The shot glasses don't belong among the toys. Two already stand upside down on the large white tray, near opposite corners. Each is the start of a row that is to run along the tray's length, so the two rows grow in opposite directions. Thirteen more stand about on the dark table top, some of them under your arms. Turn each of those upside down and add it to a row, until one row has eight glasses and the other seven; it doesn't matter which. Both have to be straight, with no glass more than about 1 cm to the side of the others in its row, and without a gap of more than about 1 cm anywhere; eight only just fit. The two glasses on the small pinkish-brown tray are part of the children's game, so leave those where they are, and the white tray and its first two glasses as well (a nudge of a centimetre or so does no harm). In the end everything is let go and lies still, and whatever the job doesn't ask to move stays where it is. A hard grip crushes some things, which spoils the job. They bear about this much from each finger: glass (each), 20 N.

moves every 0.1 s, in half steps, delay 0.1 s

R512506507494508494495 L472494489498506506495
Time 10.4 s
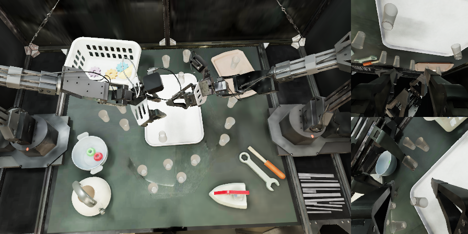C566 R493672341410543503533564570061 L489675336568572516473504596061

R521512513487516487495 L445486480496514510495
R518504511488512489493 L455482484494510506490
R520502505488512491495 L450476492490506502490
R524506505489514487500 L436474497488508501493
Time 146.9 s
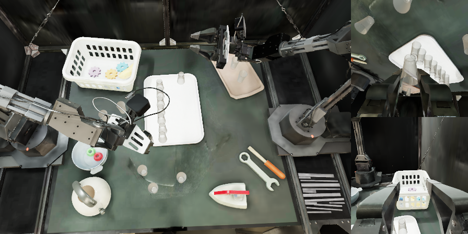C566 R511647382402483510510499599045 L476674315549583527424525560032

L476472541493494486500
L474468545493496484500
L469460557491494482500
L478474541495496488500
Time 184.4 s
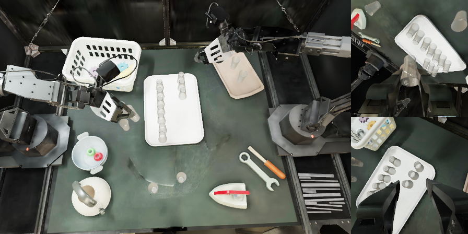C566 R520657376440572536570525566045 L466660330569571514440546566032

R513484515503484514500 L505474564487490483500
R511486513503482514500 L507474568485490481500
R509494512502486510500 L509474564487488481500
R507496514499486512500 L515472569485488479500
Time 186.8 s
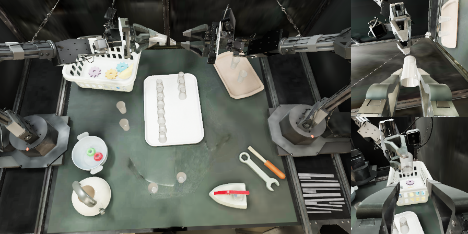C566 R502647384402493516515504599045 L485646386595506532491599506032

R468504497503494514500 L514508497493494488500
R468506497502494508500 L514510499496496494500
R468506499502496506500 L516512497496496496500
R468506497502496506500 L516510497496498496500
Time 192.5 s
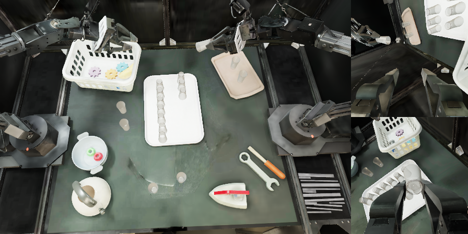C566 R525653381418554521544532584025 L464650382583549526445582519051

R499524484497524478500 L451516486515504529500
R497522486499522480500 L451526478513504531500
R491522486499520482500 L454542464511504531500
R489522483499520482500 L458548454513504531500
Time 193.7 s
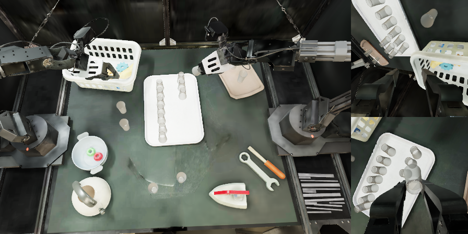C566 R520669369455581537583524550025 L446669361554578532417544534051

R473526473493516488500 L490540458507506518500
R469530471491516486500 L492542460509508522500
R463538470485524483500 L492554460509504526500
R457546466481526479500 L496566452511508531500
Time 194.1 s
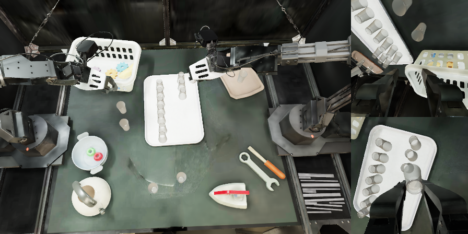C566 R515675364469588535592518535025 L445676353544583534413531538051

R460546464481524481500 L500564458511510531500
R473532475487516487500 L499546476509506522500
R477526481487514487500 L497540486507504520500
R479526485487516487500 L499538488505504518500
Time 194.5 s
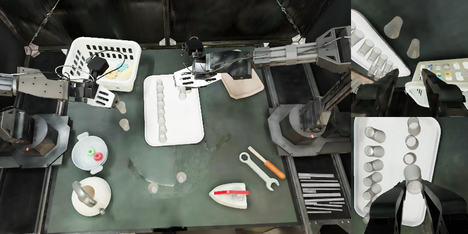C566 R510682360483594528597511522025 L444684348533587537411515543051

R481526485487516487500 L501536488505504518500
R482516489490510494500 L504526490503502512500
R488516493492508496500 L504520494504500508500
R490512498494508496500 L506518496502500506500
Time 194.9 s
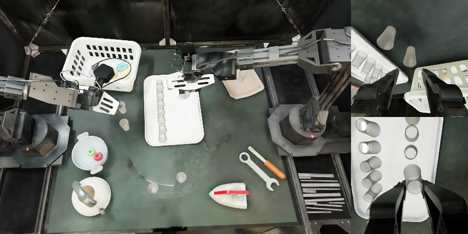C566 R508686357492597522599505515025 L444689346525589538411506545051

R492512500496508496500 L506518498502500506500
R492512502496508498500 L504518498502500504500
R494514502494508498500 L506516498502500504500
R492512504494508498500 L506518496502502504500
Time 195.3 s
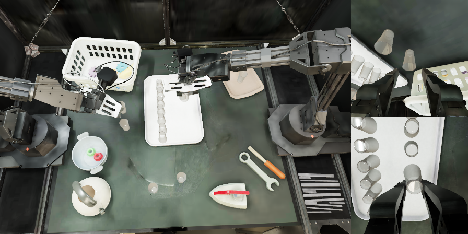C566 R507689356496598519599502512025 L444691345522589539411502546051

R496508506496506498500 L504514498
R496502508 L504508498
R496498508 L504504498
R496496508 L502506498
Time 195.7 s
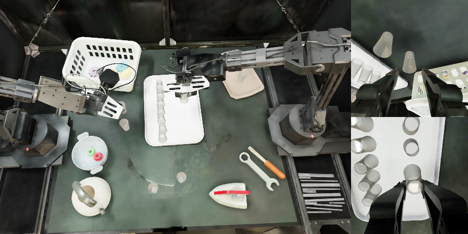C566 R507691356499599517600500510025 L444692345521589540411501546051

R498496508 L502506498
R496496510 L502506498
R498496506 L502504500
R498496502
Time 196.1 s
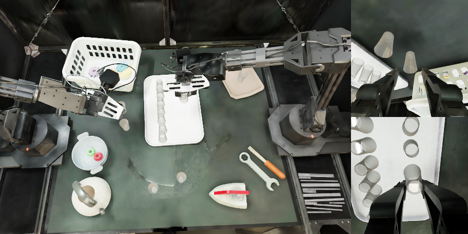C566 R507690356499599517600500509025 L445693345522589540411501546051

hold
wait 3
R500528496 L500508504
R500554494 L502514508
R504554492 L502512508
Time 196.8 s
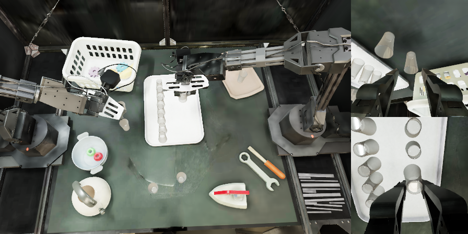C566 R506693357496598518600503508025 L445694345522589539412501547051

R508552492 L501516512
R510552494 L501522516
R510544496 L503528518
R510536494 L503530520
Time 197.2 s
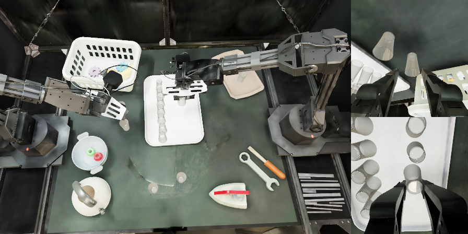C566 R505699357496598518600503508025 L447697347522589539412501547051

R510524494 L499522516
R510520494 L499518514
R510518496 L499518514
R512516499 L499518514
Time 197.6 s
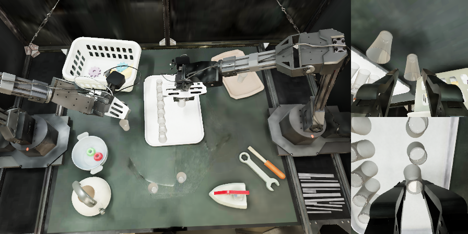C566 R505701357496598518600503508025 L448701349522589540412501547051

R512516497 L497514512
R510516498 L497512512
R510516500 L497512512
R512518503 L499514512
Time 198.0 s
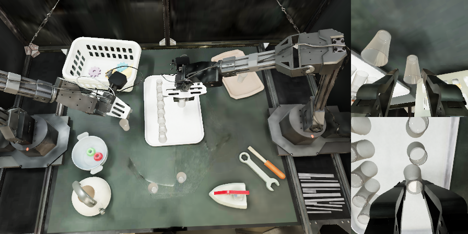C566 R505701357496598518600503508025 L448703350522589540412501547051

R510516502 L498512510
R512514503 L496508508
R512514499 L496502506
R510514496 L496500504
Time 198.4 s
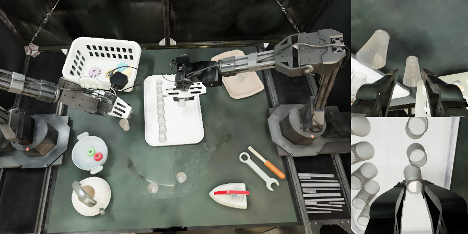C566 R505701357496598518600503508025 L449704351522589540412501547051

R510514498 L494502504
R510512498 L494502504
R510512498 L494502504
R506506498 L496500502
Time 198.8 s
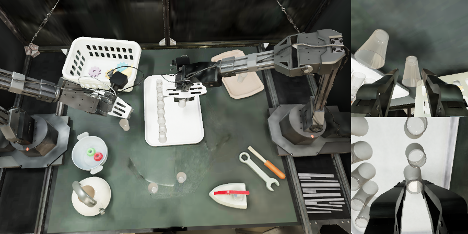C566 R506702357497598517600502508025 L448704352522589540411501547051

R504504498
hold
hold
R502502498500500498521 L500500500502500502495
R502502500500500500521 L500500500502500500495
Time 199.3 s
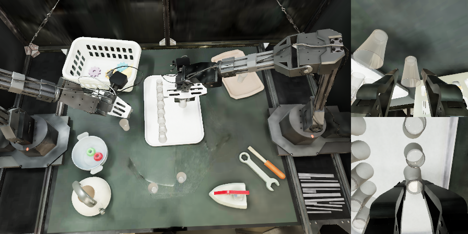C566 R506703357498598517600501508032 L448704352521589540411501546049

R500500500500500500513 L502500500500502500490
L504498498500502500490
L502500498500502500490
L502498500500500500490
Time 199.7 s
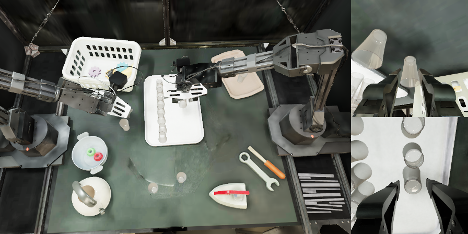C566 R507703357498598517600500508045 L448704352521589540411501546036

L502500500500500500490
L502500500500500500490
L502498500500500500495
L502500500500500500495
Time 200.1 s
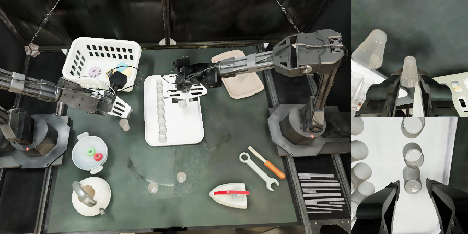C566 R507703357498598517600500508045 L448704352521589540411501546032

L502500498500500500495
L504498500500500500505
hold
hold
hold
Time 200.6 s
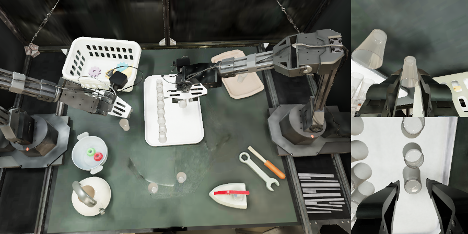C566 R507703357498598517600500508045 L448704352521589540411500546032

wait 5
R498470500506496506500 L502478498498500494500
R498440502512492511500 L500456500499498488500
R502420500519482519500 L502436502495496478500
R508416496523476521500 L502428504491494472500
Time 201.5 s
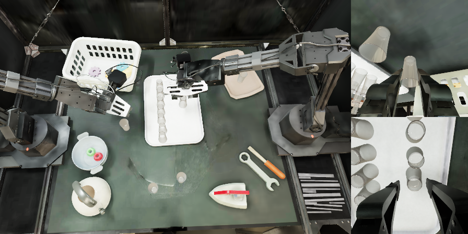C566 R506695359491597523599506512045 L449698351526588539412506546032

R516418499525470523500 L502424508489494469500
R522422503525468521500 L500424510489494469500
R529426513523466521500 L505422512489494467500
R537432518523466521500 L509420514487496467500
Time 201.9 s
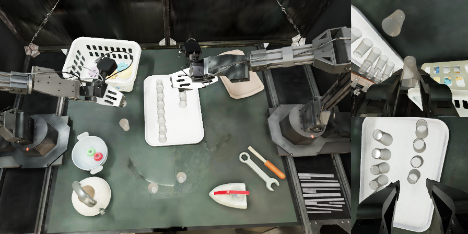C566 R509679361472590534593518531045 L450685352541585534414525544032

R539436524521466521500 L517416521487496467500
R543438534519466519500 L525410527488496465500
R544442542519466519500 L531410529488498463500
R542444542517468521500 L535408534488500463500
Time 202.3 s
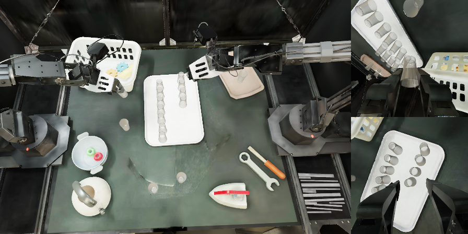C566 R515664367452579537581524554045 L454672355556578526420543543032

R536450540515468521500 L538410538486498463500
R532458537511468521500 L540412540486498465500
R527470533509472518500 L544422544486498465500
R521478531505478518500 L546434546483498467500
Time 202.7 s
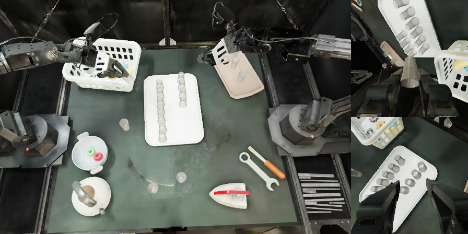C566 R522653375434567534564526573045 L461657360572567519432561541032

R515486525503478518500 L546448550481496467500
R511490523501480518500 L548456550483496467500
R507496524501480520500 L546470552483494467500
R503500522501480522500 L546478552483490467500
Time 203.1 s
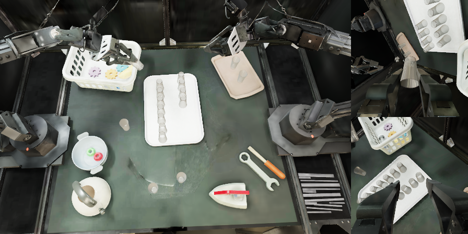C566 R524648380423557527548525584045 L469651367583554513445576535032

R499508520499480524500 L544484552483488467500
R491512518499478526500 L544486550483486467500
R479516515501478530500 L538488548483482467500
R471518511503480532500 L534488548485480469500
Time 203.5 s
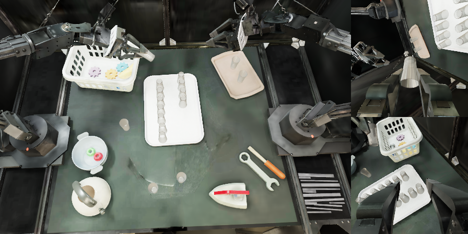C566 R524646384411543518530523593045 L477649374591539514459588525032

R456518504504486534500 L528490543485478471500
R446516500504490538500 L522496537483478471500
R434516497506498538500 L519498529485480471500
R424516491508500538500 L519500523485480471500
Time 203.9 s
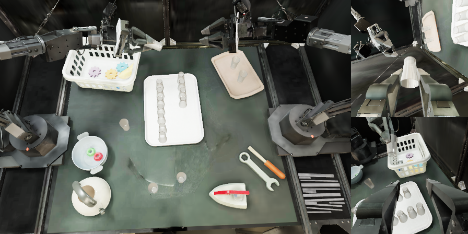C566 R516645386403520515518516597045 L482648382594524523472595514032

R423520487510502534500 L517498519485482471500
R430516489510504534500 L515498515485484473500
R456518492503504522500 L508500508489490481500
R462518492507500522500 L508498506491490480500
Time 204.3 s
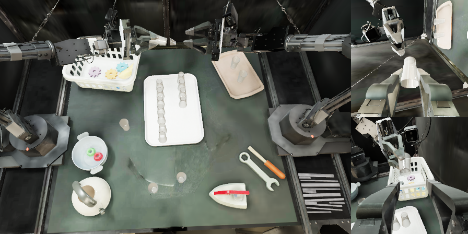C566 R504645384401499516516509598045 L485648385594512531485599505032

R462516494513496523500 L508498504493490476500
R468514493509494518500 L506498500493492482500
R470508493505494512500 L508500500495496488500
R470506495504496508500 L510500500498498494500
